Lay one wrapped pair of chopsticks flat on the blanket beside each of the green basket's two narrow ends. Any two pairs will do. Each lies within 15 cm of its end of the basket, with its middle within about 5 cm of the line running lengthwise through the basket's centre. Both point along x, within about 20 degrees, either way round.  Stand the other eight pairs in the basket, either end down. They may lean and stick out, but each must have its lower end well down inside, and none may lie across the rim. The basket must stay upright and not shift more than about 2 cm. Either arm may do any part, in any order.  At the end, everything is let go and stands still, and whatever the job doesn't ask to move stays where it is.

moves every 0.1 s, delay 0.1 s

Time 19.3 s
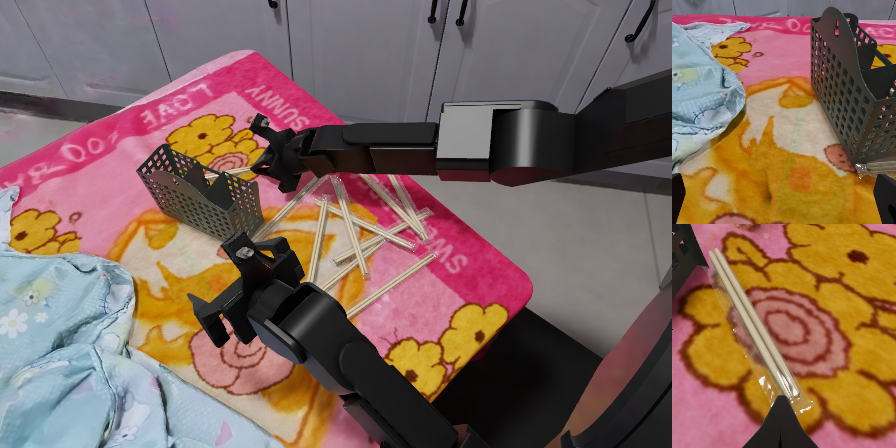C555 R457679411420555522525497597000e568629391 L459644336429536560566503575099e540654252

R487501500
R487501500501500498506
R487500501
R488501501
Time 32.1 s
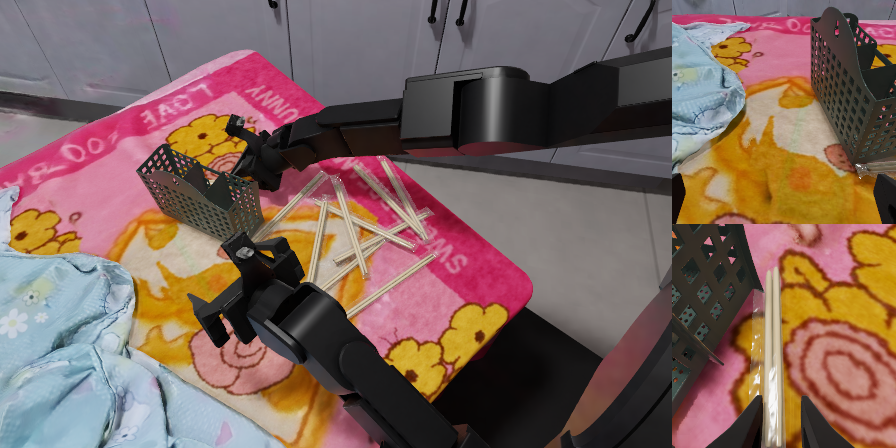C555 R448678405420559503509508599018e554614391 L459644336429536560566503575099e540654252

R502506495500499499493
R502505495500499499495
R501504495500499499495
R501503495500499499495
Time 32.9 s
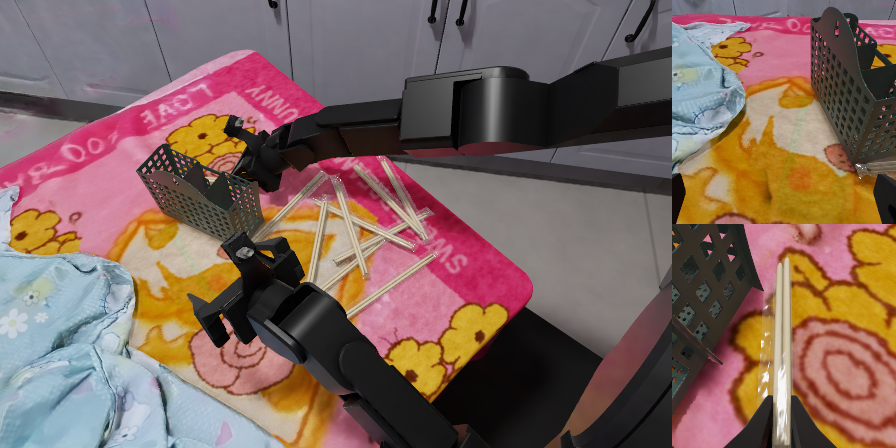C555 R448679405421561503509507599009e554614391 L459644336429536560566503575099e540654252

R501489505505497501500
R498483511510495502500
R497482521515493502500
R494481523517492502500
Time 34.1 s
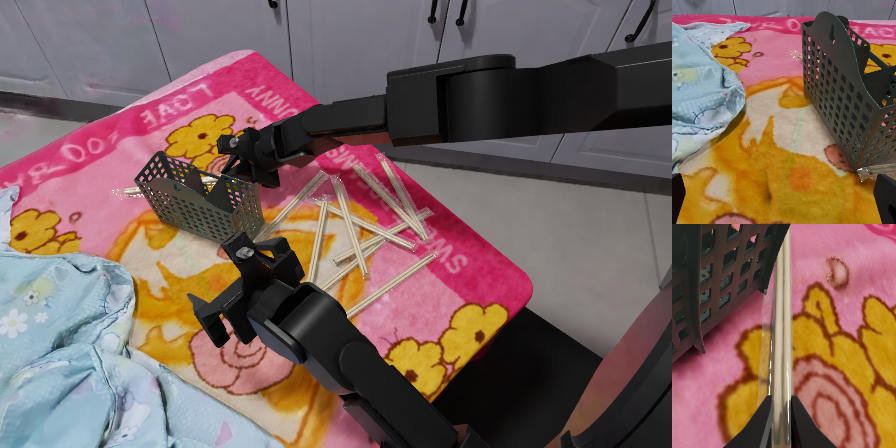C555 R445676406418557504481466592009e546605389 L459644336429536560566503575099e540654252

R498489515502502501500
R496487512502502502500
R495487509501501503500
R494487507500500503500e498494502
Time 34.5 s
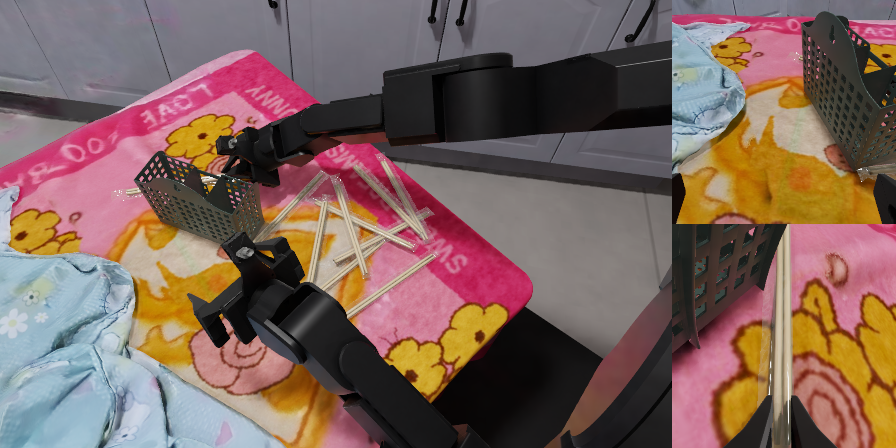C555 R444676406419558505480464591009e545604388 L459644336429536560566503575099e540654252

R498492510
R498492511498505501500
R497495500
R497497494
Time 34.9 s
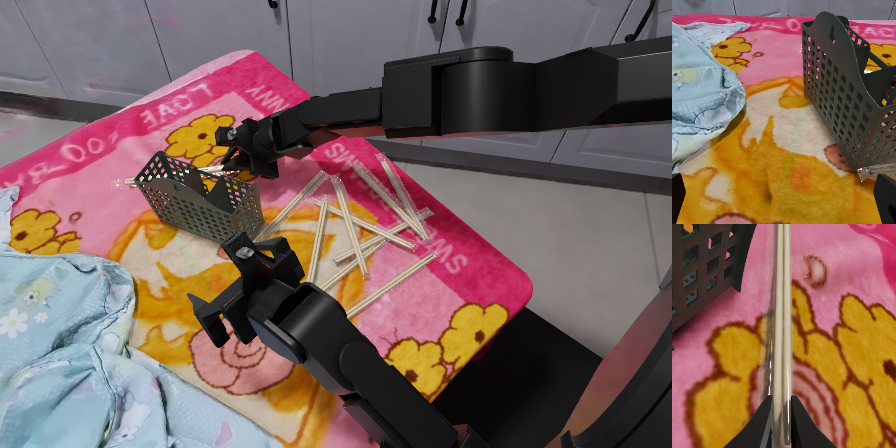C555 R444673409418558507482463591009e545603389 L459644336429536560566503575099e540654252

R502503500e499498499
R504506502e498498499
R504507502503499498500
R502502501
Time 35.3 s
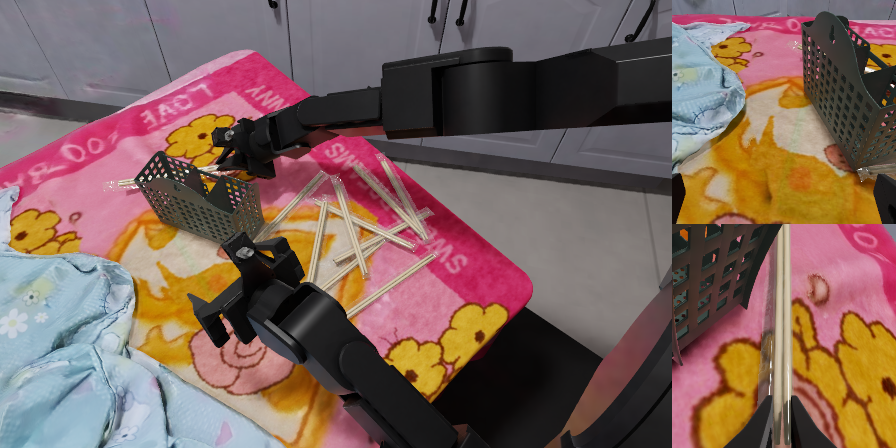C555 R443673408418556506481462590009e545602389 L459644336429536560566503575099e540654252

hold
R496497493499498502500e498498498
R500502498e495496496
R504504505
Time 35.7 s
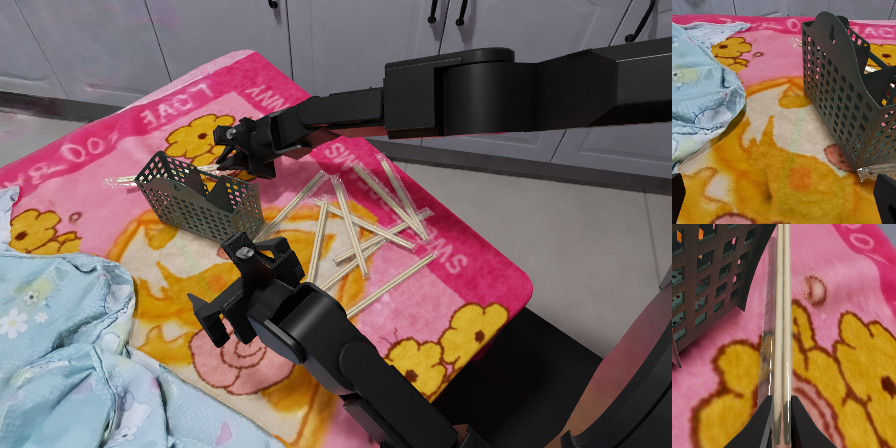C555 R444673409417556506482463591009e545603389 L459644336429536560566503575099e540654252

R498496499
R495493496e498497499
Re497496498
R503504504503499498500
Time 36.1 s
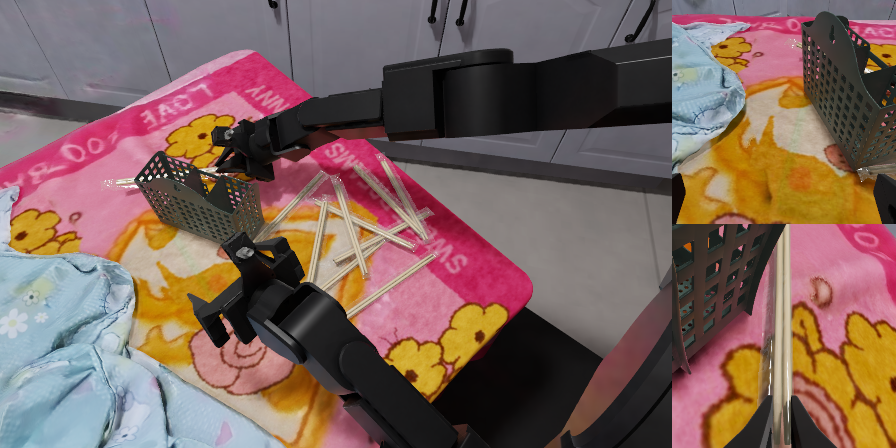C555 R443673406417556505481465592009e545603389 L459644336429536560566503575099e540654252

R501501504
R500499505e501499501
R495493498e501500502
R492490493493503504500
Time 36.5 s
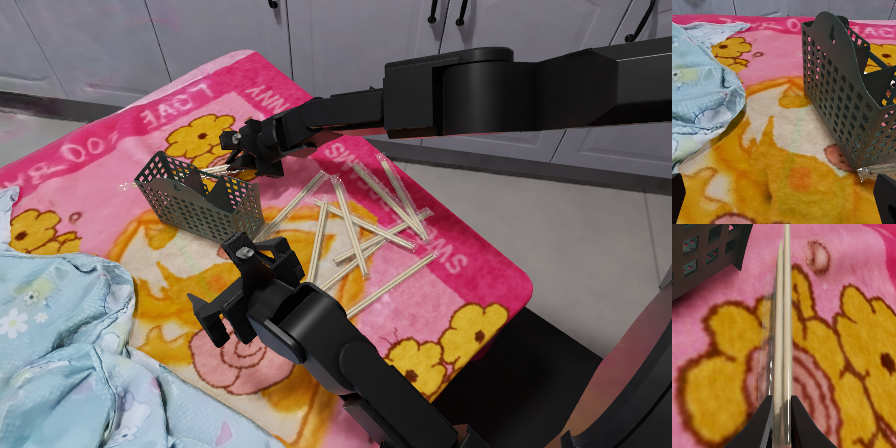C555 R446675411419559508480460589009e545603389 L459644336429536560566503575099e540654252

R497496495
R499499496e498497498
R504506501e496496497
R509512508508497495500
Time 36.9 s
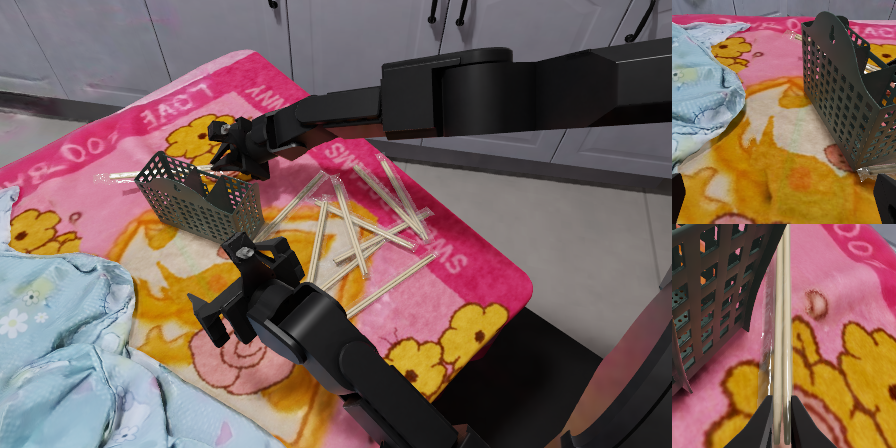C555 R441671406416555504482466592009e545602388 L459644336429536560566503575099e540654252

R505505507
R501501502e502502502
R496495496
R499499498
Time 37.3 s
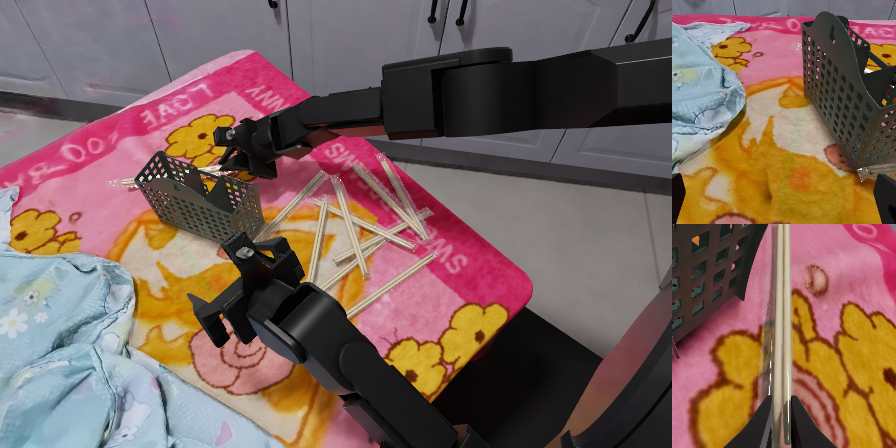C555 R444673409418557507481463591009e545602388 L459644336429536560566503575099e540654252

R499500498
hold
R501502501
R502502503
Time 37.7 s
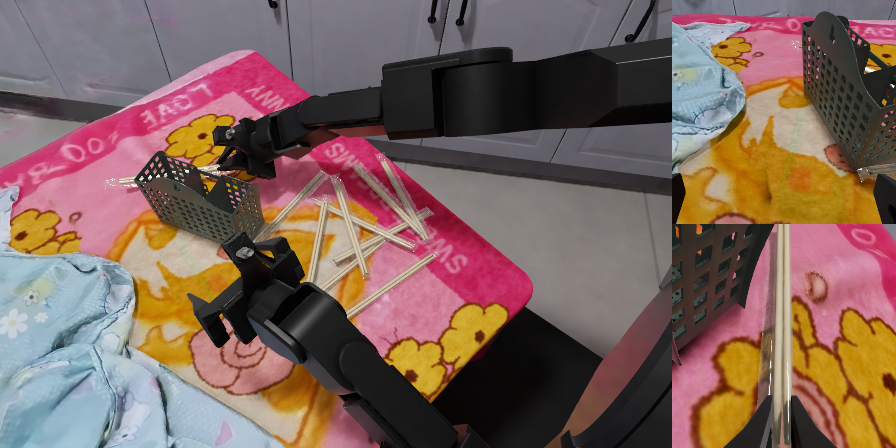C555 R443673408417556506482463591009e545602389 L459644336429536560566503575099e540654252

R501501502
hold
hold
R502501500
R503502500498500500500
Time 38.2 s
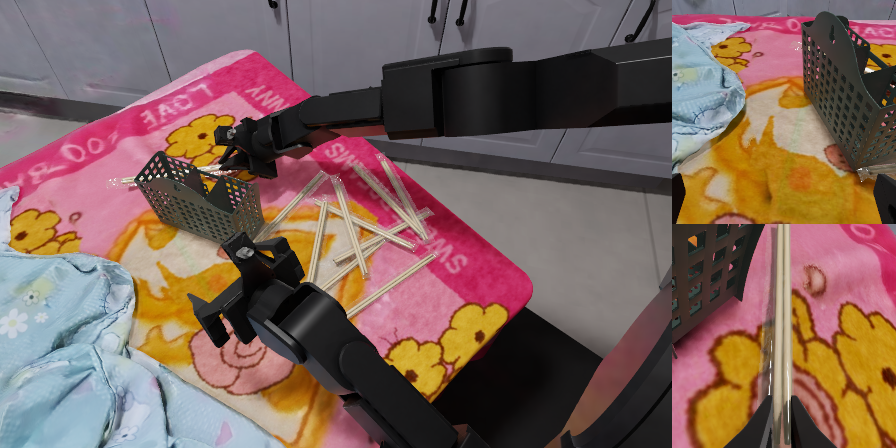C555 R444673409418557507482463591009e545602389 L459644336429536560566503575099e540654252

R502500494496498501500
R505504497496500499500
R506505498495500500500
R505506494495500501500
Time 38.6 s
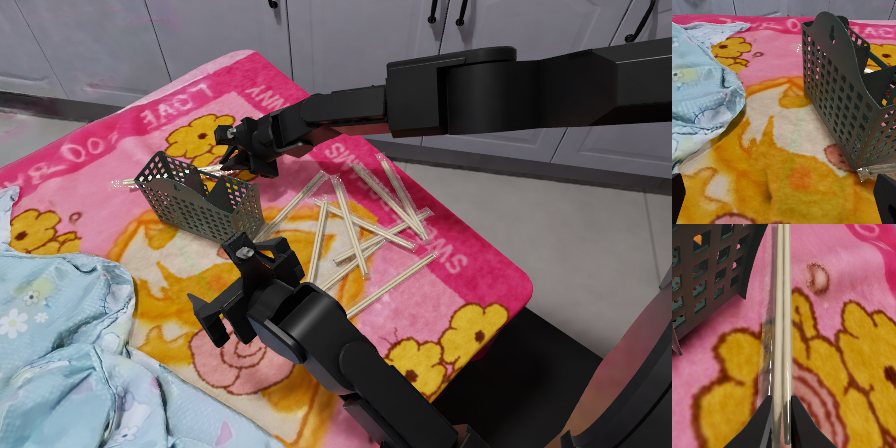C555 R445673409419558505480465591009e547604391 L459644336429536560566503575099e540654252

R503507492496500501500
R503507491496500501500
R503507494497500500500
R502507493497500500500e498502496
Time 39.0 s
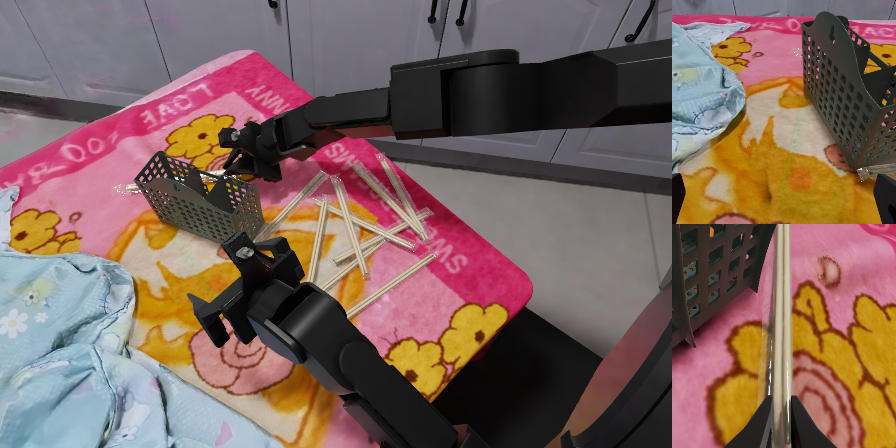C555 R446675407419558503480467592009e548605391 L459644336429536560566503575099e540654252

R502508494
R504510496499500499500
R503507497
R502506495
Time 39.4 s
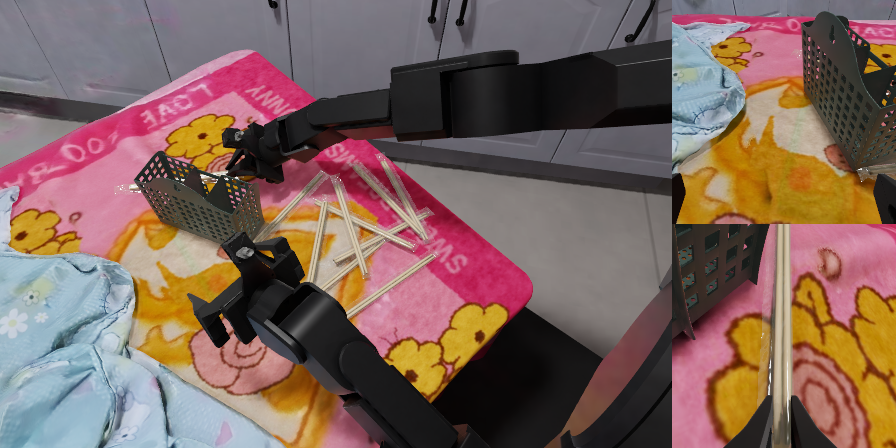C555 R447676408418558503481469593009e548605391 L459644336429536560566503575099e540654252

R500505493
R500505493
R501504494
R500502495
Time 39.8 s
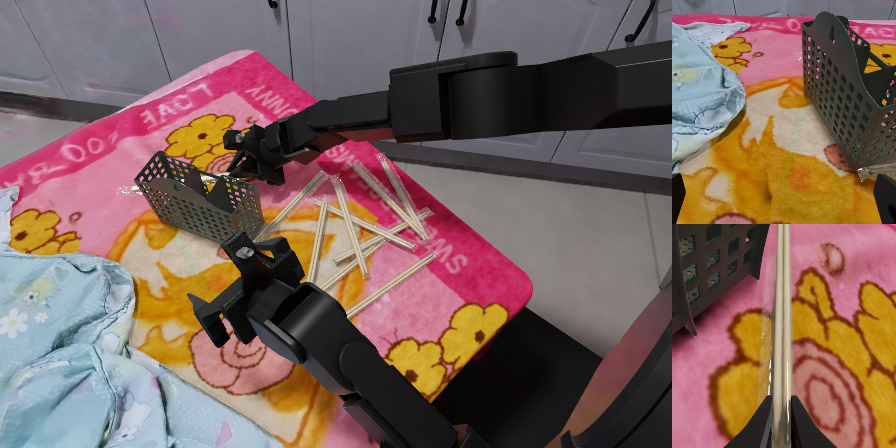C555 R447677407419558503481470593009e547605390 L459644336429536560566503575099e540654252

R499501495
R500502497
R502503501
hold
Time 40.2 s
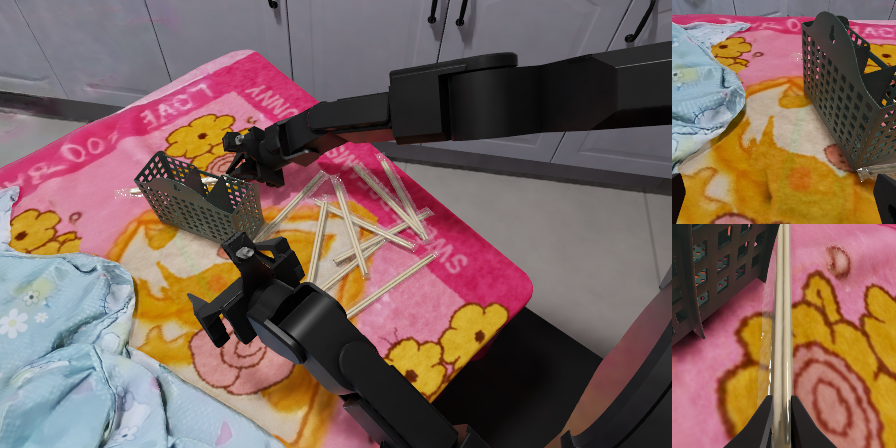C555 R447677406418558502481470593009e548606390 L459644336429536560566503575099e540654252

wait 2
R501501499
R500500498
R499499494
R498498496
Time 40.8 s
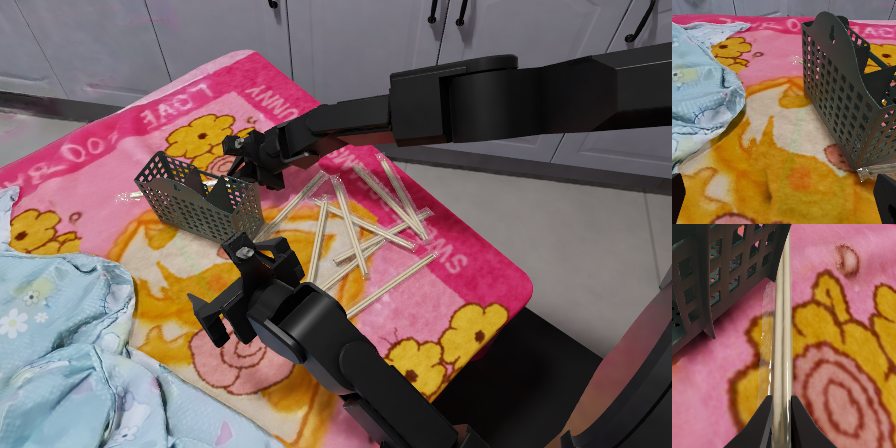C555 R447678405419558501480471594009e548606390 L459644336429536560566503575099e540654252

R499499498499499500514e500500500
R500499502500500500512
R501499507499503500508
R501500504
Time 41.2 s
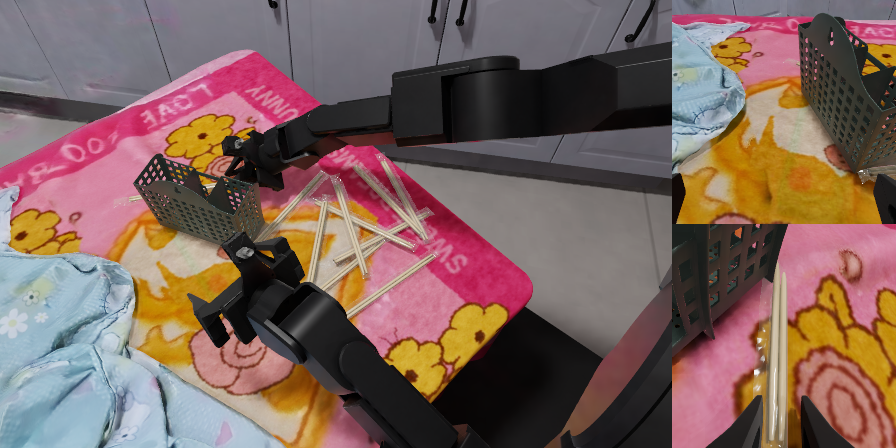C555 R446678404418558500480471593020e549607390 L459644336429536560566503575099e540654252

hold
hold
R501500502
hold
Re497497499
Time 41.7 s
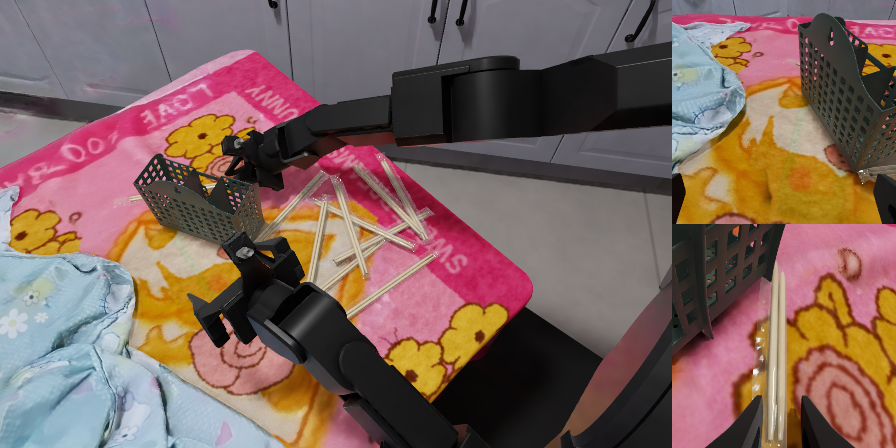C555 R446678404419558501480471594020e549607390 L459644336429536560566503575099e540654252

R499500498e497496499
R501501500504497498500
R500499503
R500499504
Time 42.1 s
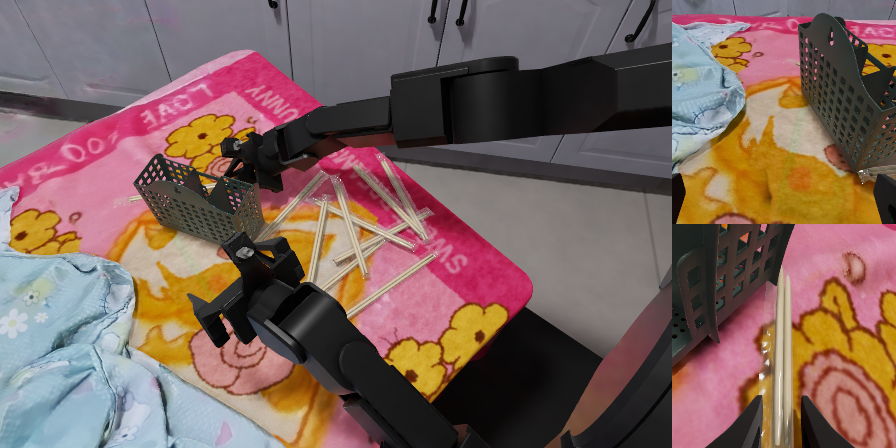C555 R446678403418558500480471593020e548607390 L459644336429536560566503575099e540654252

R500499503
R501499505
R501500503
R499498501
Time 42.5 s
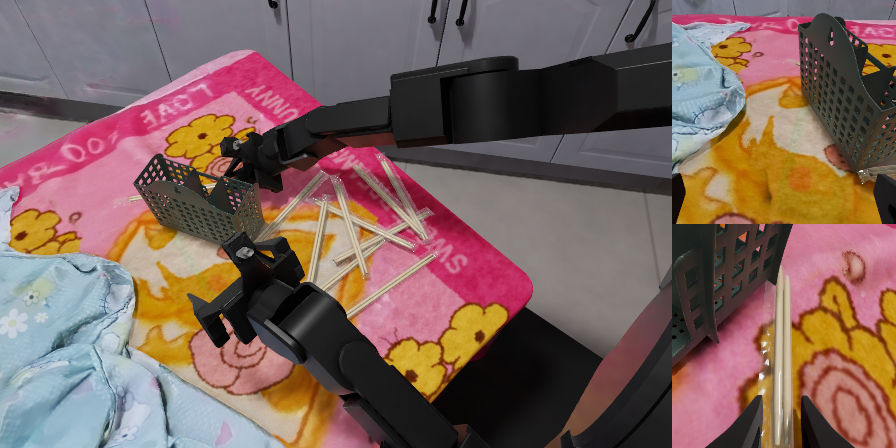C555 R446678403419558500480471594020e548607390 L459644336429536560566503575099e540654252

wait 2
R502497501499501500500 L494506505500503500495
R503494502498502501500 L488513510500507500495
R505488503496503503500 L479522514499510500492
R505488497494503502500 L472525514498511501492
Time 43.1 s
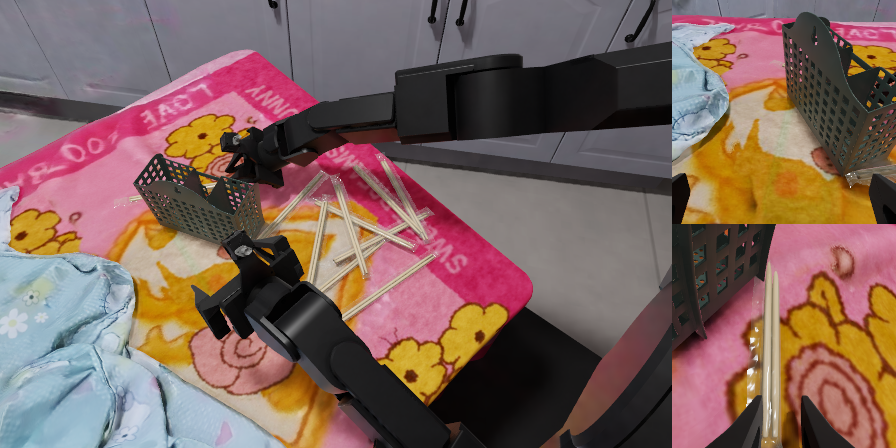C555 R448677406420560503482472594020e551608393 L458646341434534566571500571093e537654252

R499487489495501504500 L476521508497507501492
R499487492493504505500 L478523509497508500492
R504490495490507504500 L480525515498512500492
R506496498492505503500 L479521508497508500492
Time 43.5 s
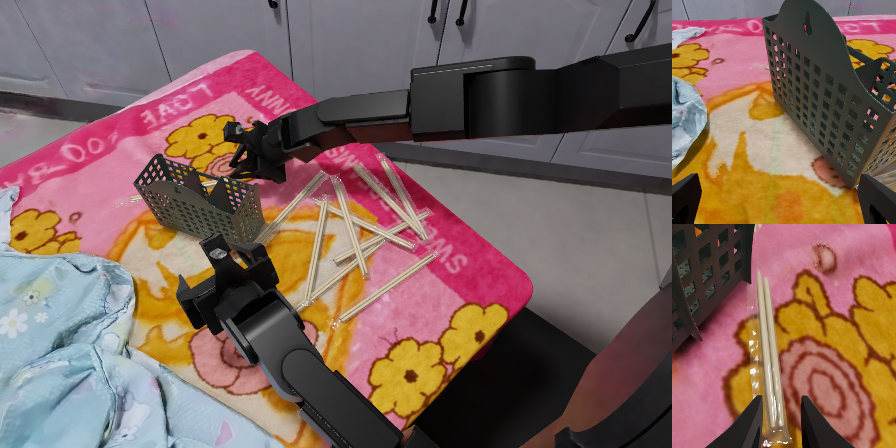C555 R449674406420559504489479597020e557613397 L451653346443533575580501560080e527652251

R508499502491506502495 L477521507497508500492
R508498503488510503495 L479523514499512500492
R505496500492507504492 L479520508497507499492
R507501500492506502494 L476520505497507499492
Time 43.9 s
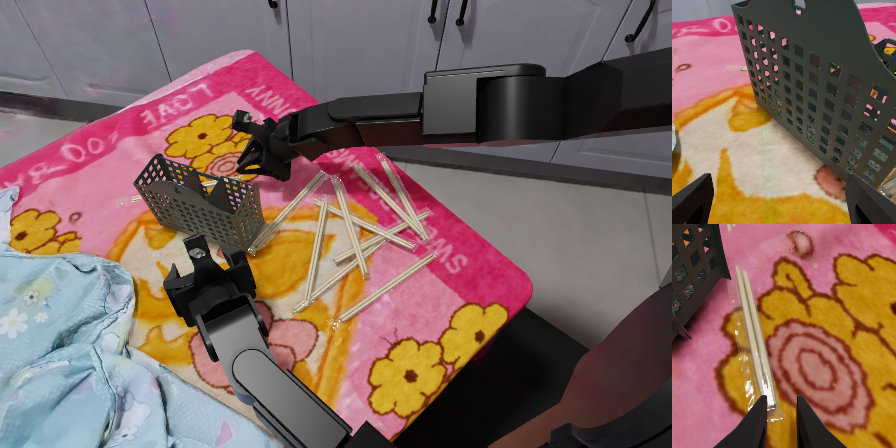C555 R452674408419559506501490600014e563617398 L444660352454533583588502548068e514648252

R507499502490508502494 L480522512499512499492
R505496502492507503500 L475523508496509499492
R505498501494505503500 L471518509497509499492
R504499500494504503500 L477519514498513499492
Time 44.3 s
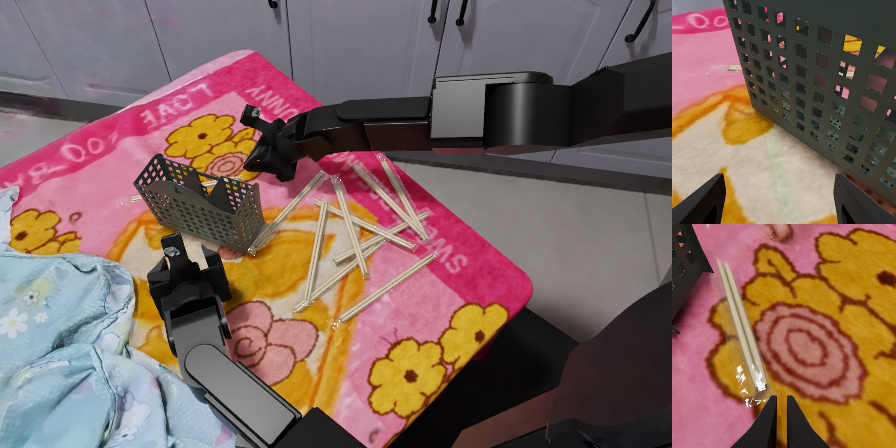C555 R455675410420559508510500599005e566621398 L438665357467533589594501534055e502642257

R502497499496503502500 L477520511496509498492
R502497500498501502500 L480515507496505498492
R500496498 L488515507496504499492
R500497499 L491516509496503499492
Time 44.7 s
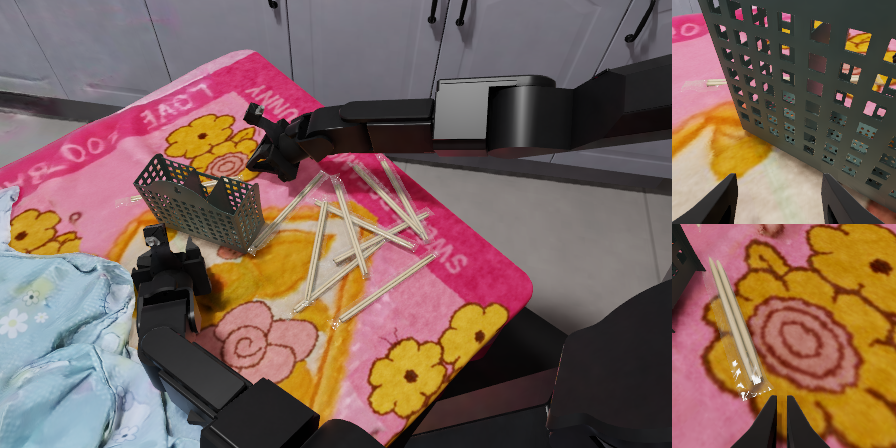C555 R456676411420559509514504599005e567622397 L432670364480534592598501521042e490634264

R500497498 L493507511499503499492
R500497498 L495505505499502499492
R500498498 L498506506498500499492
L501506508499500500492
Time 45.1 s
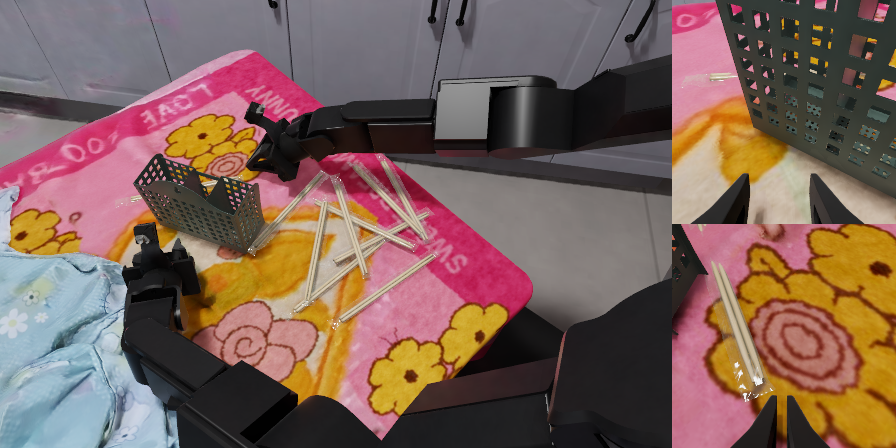C555 R456675410419559509514504599005e568622398 L428672366482535592598501518029e485629269

L502504512500501500492
L501501512500501500492
L500501509499501500492
L501502508499500500492
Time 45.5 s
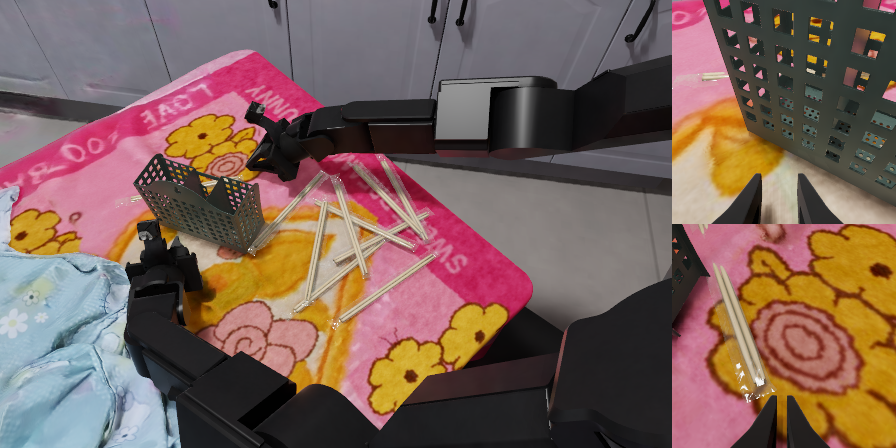C555 R456675410419558508514505599005e568623397 L429673368483536592598501518017e484628272

L501502508499500500494
L502501507500501500495
L501500505500501500495
L500500503500501500495
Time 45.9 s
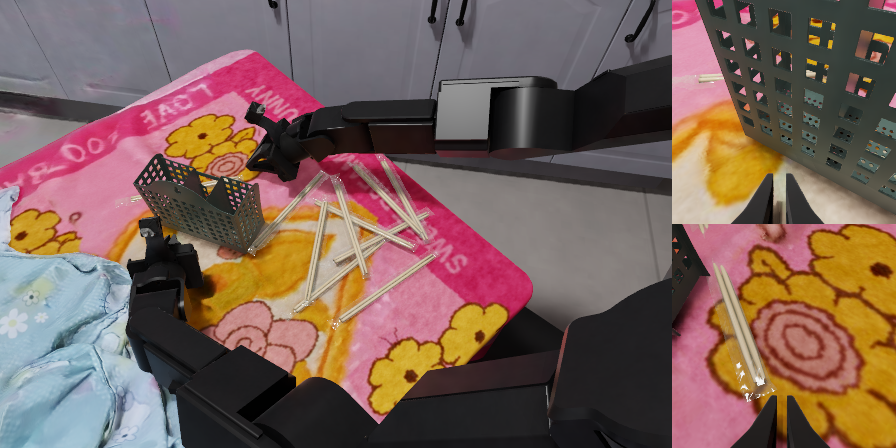C555 R456675410419558508514505599005e568623397 L428674370483536592598501518004e484628273

L501501503
L501501503
L501500503
L501499503
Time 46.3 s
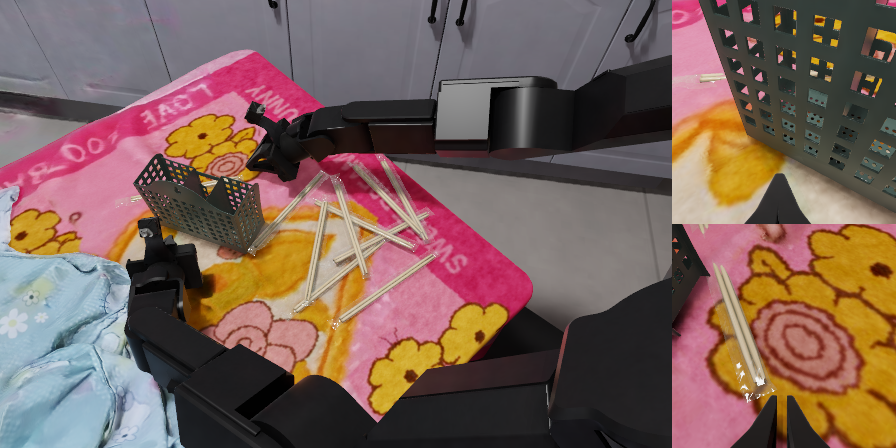C555 R456675410419558508514505599005e568623397 L428674370483536592598501518000e483627274

L501500502
hold
hold
hold
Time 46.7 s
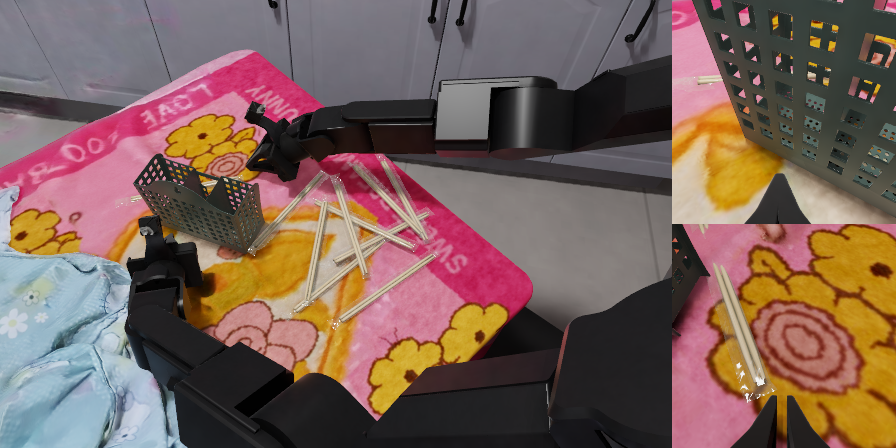C555 R456675410419558508514505599005e568623397 L428674370483536592598501518000e483627274

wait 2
L501500503
L501500505
L501500509
L501501511
L500501510
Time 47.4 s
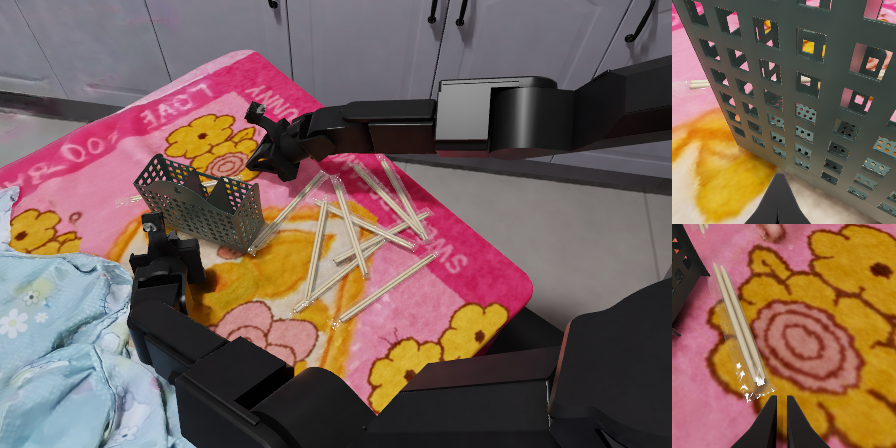C555 R456675410419558508514505599005e568623397 L429674373484536592599501517000e483627276

L500501508
L499502506
L498501506
L498501506
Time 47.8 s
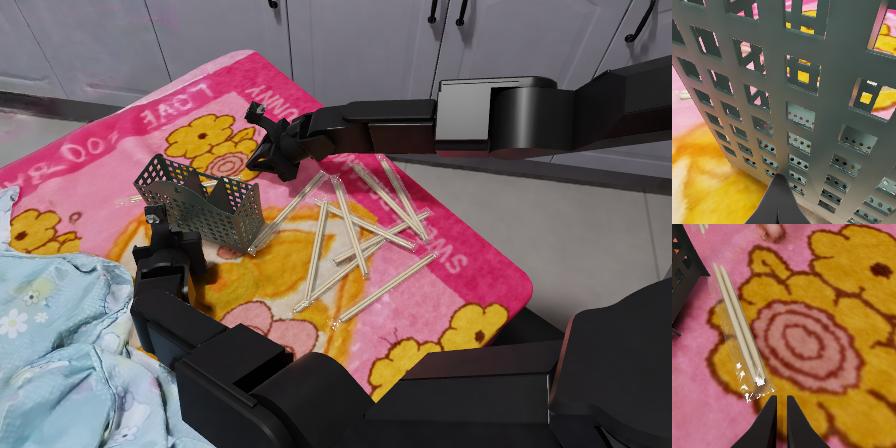C555 R456675410419558508514505599005e568623397 L429674376484536592599501517000e482626280

L499500507
L500501507
L500501507
L499501505
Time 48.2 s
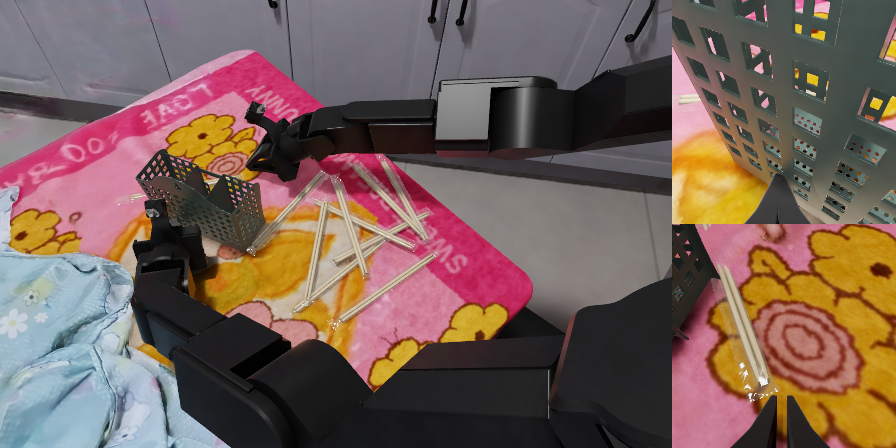C555 R456675410419558508514505599005e568623397 L429674379484536592599501517000e482624283

L499501503
hold
hold
hold
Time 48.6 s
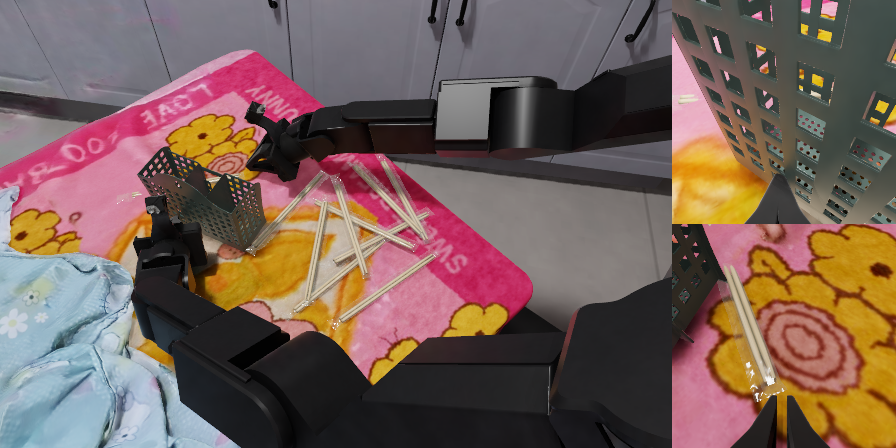C555 R456675410419558508514505599005e568623397 L429674380484536592599501517000e481623284

hold
R501503501
R503505501
R502509501500499499500
R501512501
R501511502
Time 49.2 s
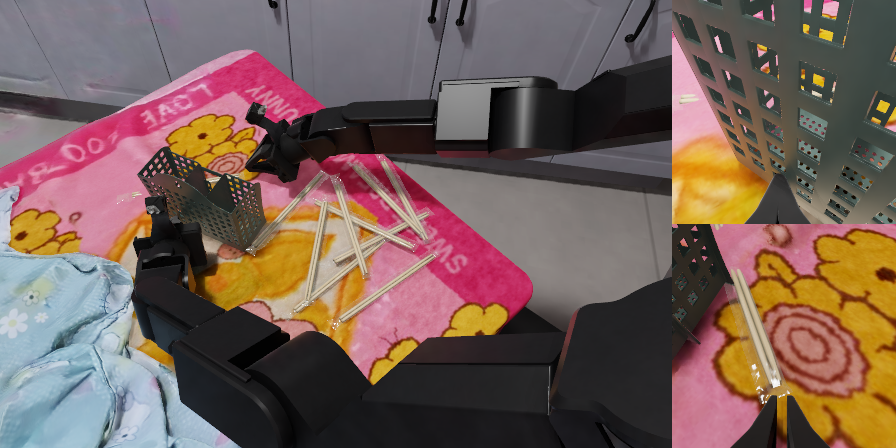C555 R456675410418557507512506599005e568623397 L429674380484536592599501517000e481623284

R497505501
R493501499
R491501497
R490500496
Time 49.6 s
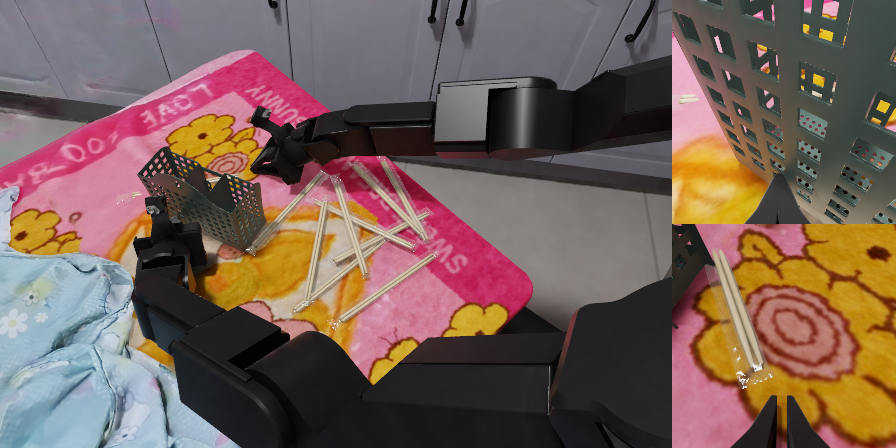C555 R457679411418557508514506599005e568623397 L429674380484536592598501517000e481623284

R492500497
R494500498
R496500499
R497500499
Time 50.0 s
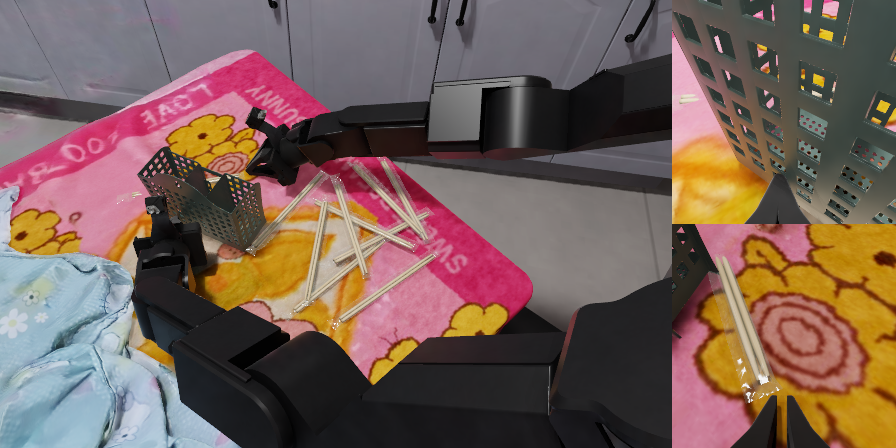C555 R455679411418557508514506599005e565621396 L429674380484536592598501517000e481623284

R497500499
R497500499
R497500499
R498500499
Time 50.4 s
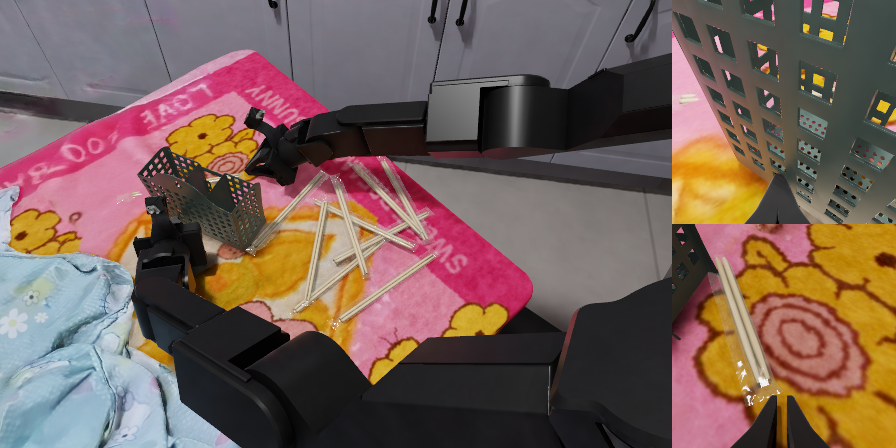C555 R455679411419558508514506599005e564621396 L429674380484536592598501517000e481623284

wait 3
R499500498
R498500497
R497500496
R496500494
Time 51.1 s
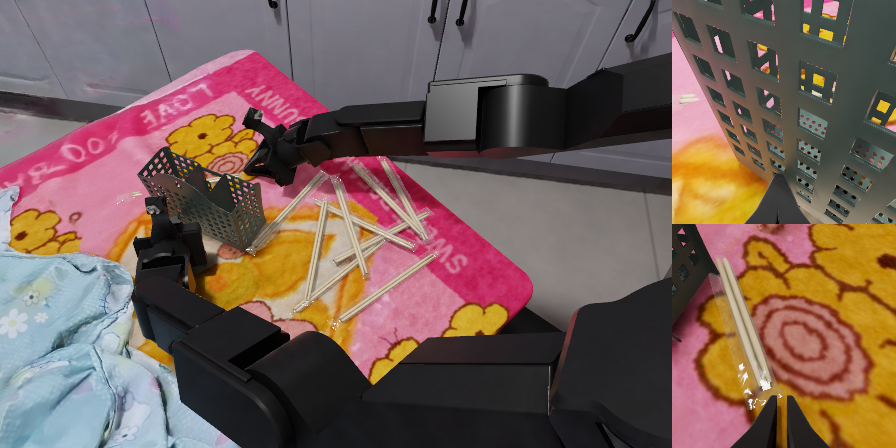C555 R454679410419558508514506599005e564620396 L429674380484536592598501517000e481623284

R496500495
R496501497
R495500499
R495501499
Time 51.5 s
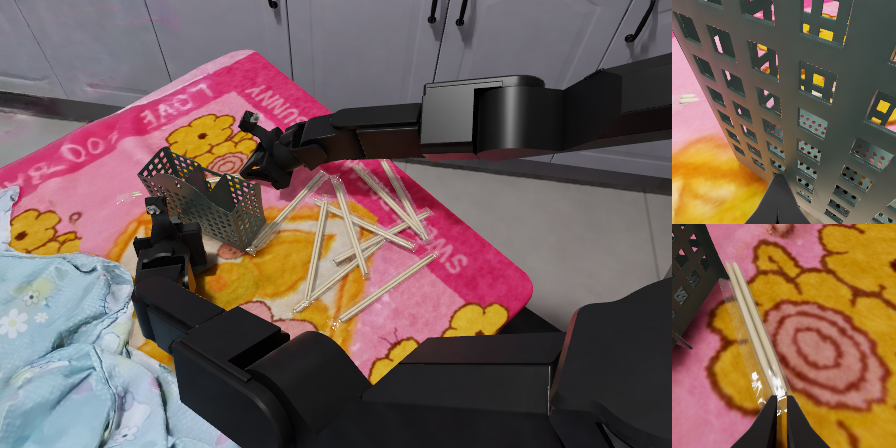C555 R452679408419558508513506599005e562619394 L429674380484536592598501517000e481623284

R495500500
R495501501
R496500501
R497501502
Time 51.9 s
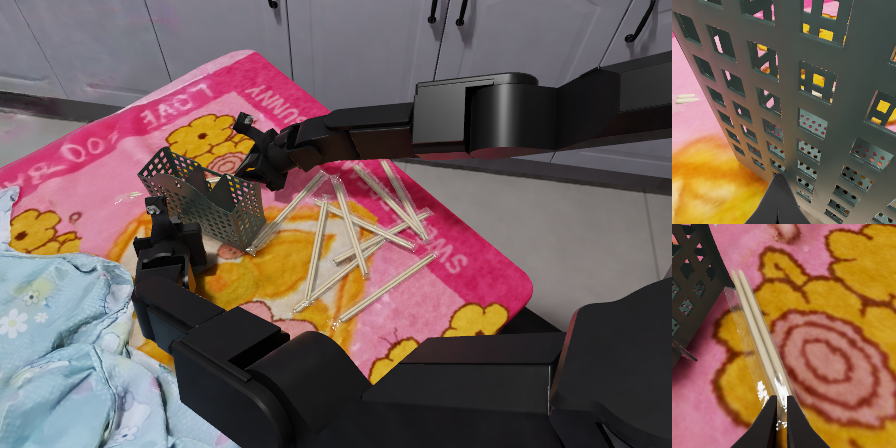C555 R450679408419558507513506599005e558617393 L429674380484536592598501517000e481623284

R498501502
R499501502
R501501502
R501500502
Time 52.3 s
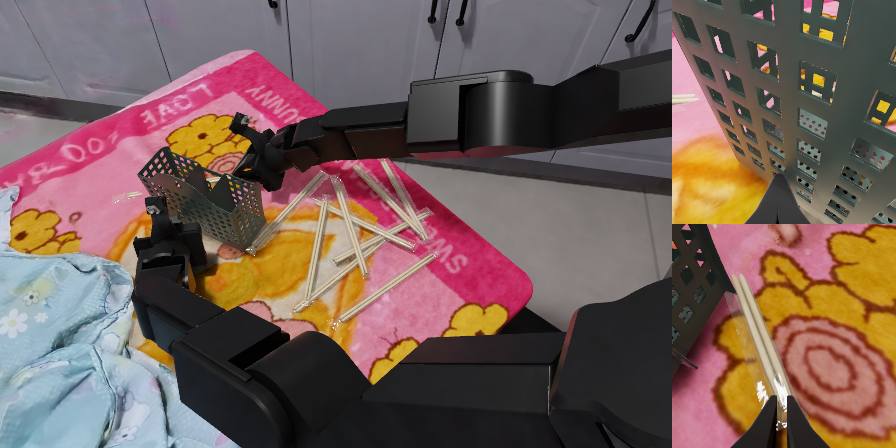C555 R449679407419558508513506599005e556616392 L429674380484536592598501517000e481623284

R501501502
R501500502
R501500502
R501500502
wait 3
R499499499
R498499499
R496500499
R496501501
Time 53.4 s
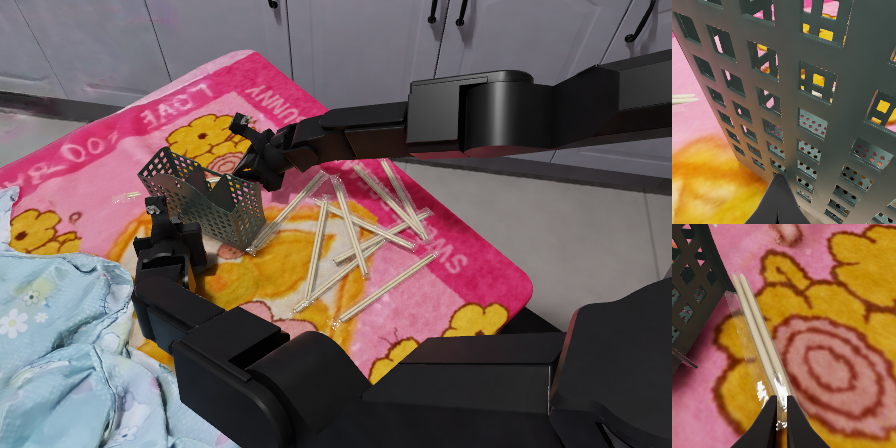C555 R449679408419557507513506599005e556615392 L429674380484536592598501517000e481623284

R495501500
R495501499
R496501499
R496501499
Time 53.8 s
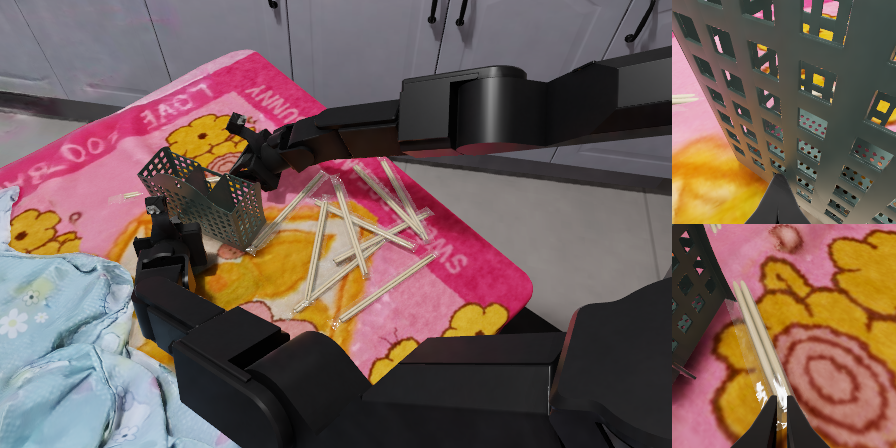C555 R447679408418557508513506599005e552612390 L429674380484536592598501517000e481623284

R498501500
R499501500
hold
hold
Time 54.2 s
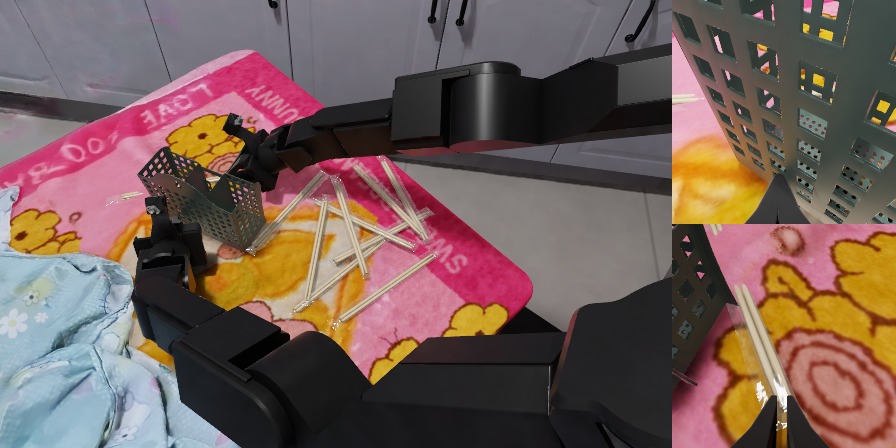C555 R446679407419558508513506599005e550610389 L429674380484536592598501517000e481623284

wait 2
R503499500
R506497499
R509492493499498503500
R516493497
